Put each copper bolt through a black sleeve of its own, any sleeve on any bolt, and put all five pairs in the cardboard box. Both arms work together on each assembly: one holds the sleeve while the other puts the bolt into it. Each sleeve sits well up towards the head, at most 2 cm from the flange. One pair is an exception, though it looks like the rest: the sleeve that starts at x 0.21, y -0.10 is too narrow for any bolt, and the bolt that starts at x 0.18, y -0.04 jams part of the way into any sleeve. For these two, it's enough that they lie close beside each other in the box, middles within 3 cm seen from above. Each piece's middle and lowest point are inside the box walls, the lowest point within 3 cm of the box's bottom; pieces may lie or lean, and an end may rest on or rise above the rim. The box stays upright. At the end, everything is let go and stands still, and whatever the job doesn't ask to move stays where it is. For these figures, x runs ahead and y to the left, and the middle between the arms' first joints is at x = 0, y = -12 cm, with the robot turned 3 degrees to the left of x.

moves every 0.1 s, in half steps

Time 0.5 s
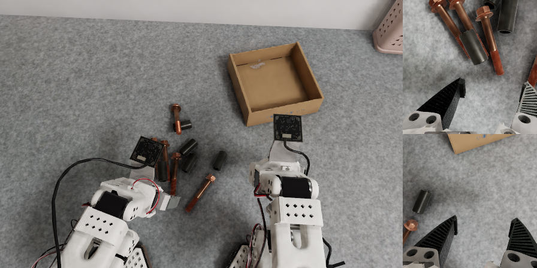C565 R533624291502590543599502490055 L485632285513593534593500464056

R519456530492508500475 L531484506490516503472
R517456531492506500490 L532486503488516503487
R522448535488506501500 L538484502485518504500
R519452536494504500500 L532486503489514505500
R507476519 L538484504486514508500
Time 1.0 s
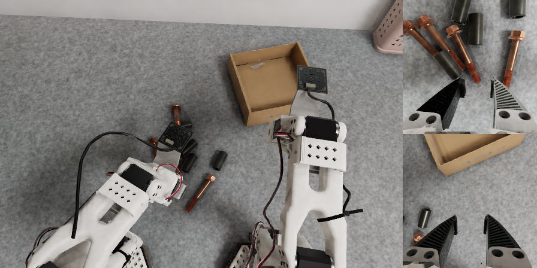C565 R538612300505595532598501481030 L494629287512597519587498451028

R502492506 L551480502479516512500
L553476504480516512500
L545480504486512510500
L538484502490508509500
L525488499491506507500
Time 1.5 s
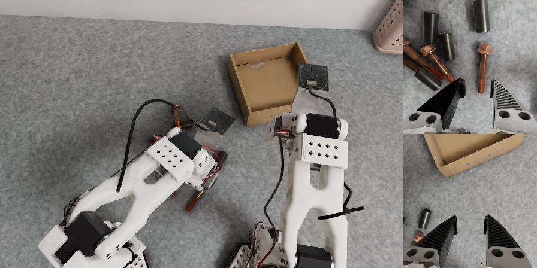C565 R538612300505595532598501482030 L504625288504600504583499444028

L519500501495506504500
L516508500497504503500
L516510500497504503500
L515508500
L515508500499502502500
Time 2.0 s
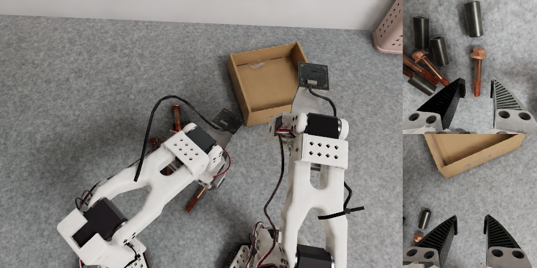C565 R538612300505594532598501482030 L507627288500600499582500442028

L516508500
L517508501500504500500
L513502501
L508500500
L506498500
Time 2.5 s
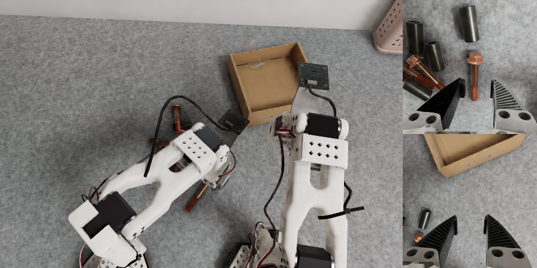C565 R538612300505594532598501482030 L509628288498600498581500442028

L506498500
L508498500
L506498498
L504500499
hold
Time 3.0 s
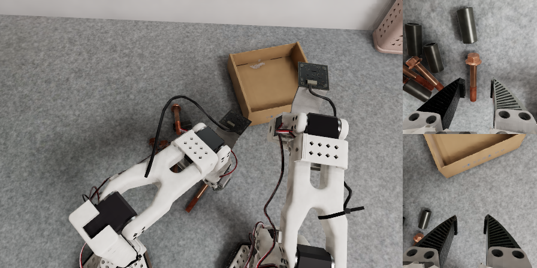C565 R538612300505594532598501482030 L509628288499600498581500441028

hold
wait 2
L501516496499502502487
L500528494499502502487
L495530491497502503491
L491520490495502505500
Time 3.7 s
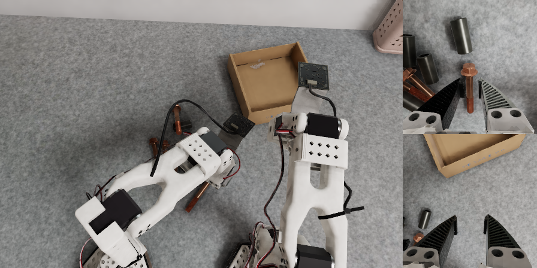C565 R538612300505594532598501482030 L511631289502600501580499440016

L489520491495500505500
L492522492495500505500
L489522491493500506500
L489518491495500505500
L491520490
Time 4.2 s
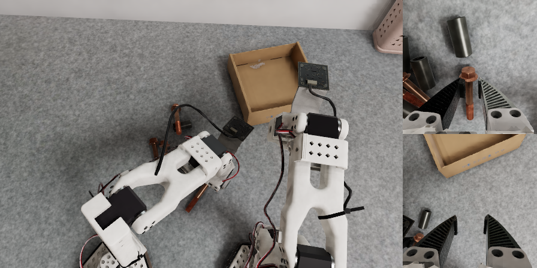C565 R538612300505594532598501482030 L511634289501600500580499440015

L489520491495500505500
L489520491495500505500
L489518491495500505500
L489510491495500505500
L490506493
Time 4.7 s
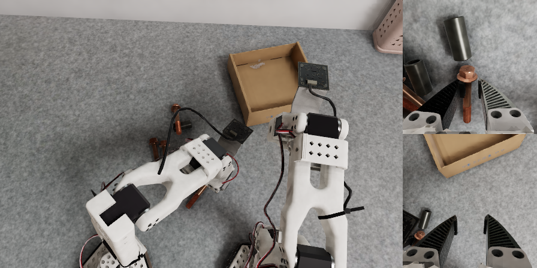C565 R538612300505594532598501482030 L512637288501600500580499440015

L490506493
L490506493
L495504495
L497502497
hold
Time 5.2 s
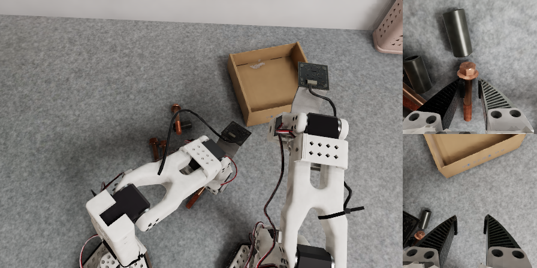C565 R538612300505594532598501482030 L511637288500600499580500440015

hold
L498500499500500500484
L500500500500500500484
L500500500500500500490
L500500500500500500490
L501500502500500500490
L503470503501500498490
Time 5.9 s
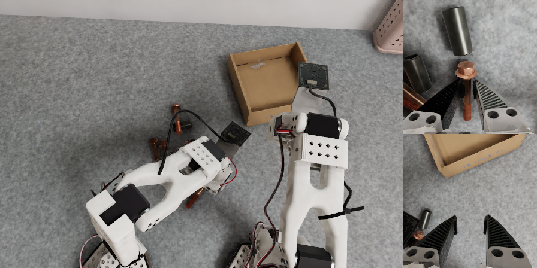C565 R538612300505594532598501482030 L510637287498600498580500440010

L506440507505500495490
L508452506
L497454513511496489490
L481446514516492483490
L477446515523492479490
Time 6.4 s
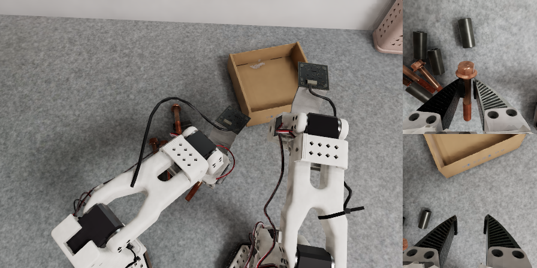C565 R538612300505594532598501482030 L509624289510599509581497442010

L473458514521492480490
R472510497492508508500 L475458513524490481490
R442520493483516515500 L474460509522490483490
R457514495488510510500 L483476505512494490490
R462514496488512508500 L483474507514494490490
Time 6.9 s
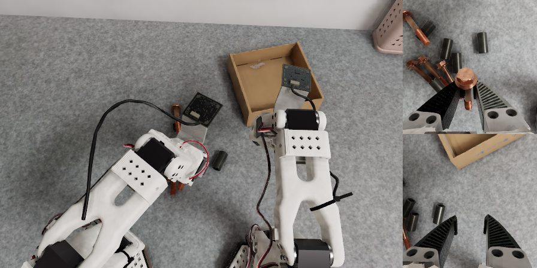C565 R531614299500597525597506476030 L505614292522594526584495446010

R444522493480522510500 L477464508521492486490
R460516492485512506500 L485474506514494492490
R461514494486512502500 L483476507514494492495
R444520493478522502500 L478464510522492490500
R459516495485512500500 L483474507516494491500
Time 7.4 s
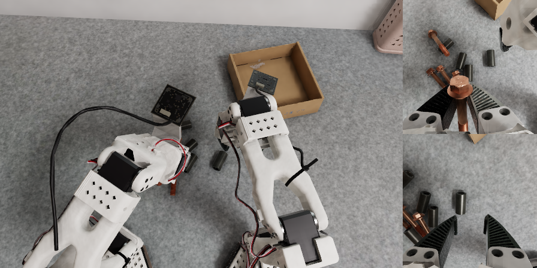C565 R518620298498600507591504459030 L500605294530584545587495451000

R474530497491508498500 L485474506516494491500
R469552494489514499500 L482462509524490489500
R475546492491510498500 L486466508520492490500
R493518496496504499500 L482464511523492492500
L479454514530490489500
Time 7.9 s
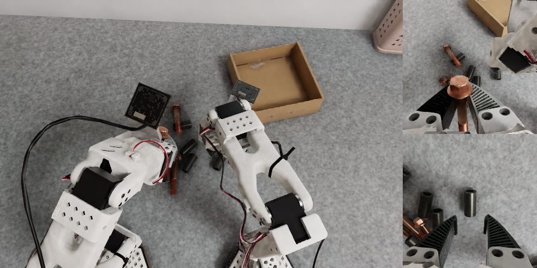C565 R513627298499600503588502453030 L495598296532573560590496457000

L486468508521492492500
L488468508521494494500
L484462511525492493500
L484462511523492494500
L490472507517494495500
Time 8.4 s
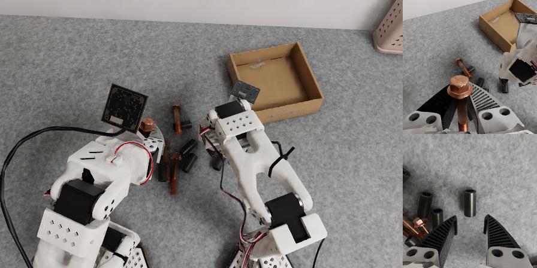C565 R513627298499600502588502453030 L492593298531563571593498462000

L491470505517496495500
L491470505517496495500
L491470507517496495500
L491470505517496495500
L491470505517496495500
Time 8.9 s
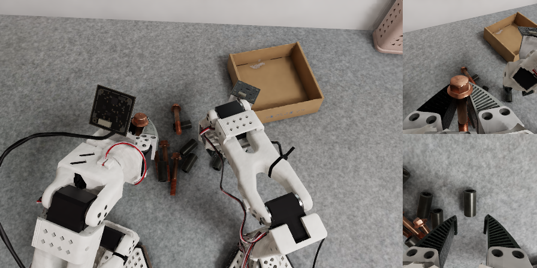C565 R513627298500600502588502453030 L490589299530556577594498465000

L491470505518496497500
L493474504515496496500
L496476501512498497500
L496482501508498498500
L496484501508498498500
